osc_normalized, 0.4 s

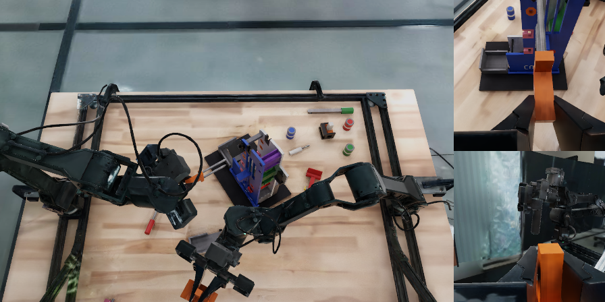R -257 86 196, -86 50 8, 51 86 0, 12. L -17 104 258, 36 -59 -72, -86 -52 0, 13. Camera -310 11 1041, 43 1 -90, 0 -100 -1

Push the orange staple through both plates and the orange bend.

[0.038, -0.011, -0.137, 0.006, -0.046, -0.035, 1.00, 0.000, 0.000, 0.000, 0.000, 0.000, 0.000, 1.00]
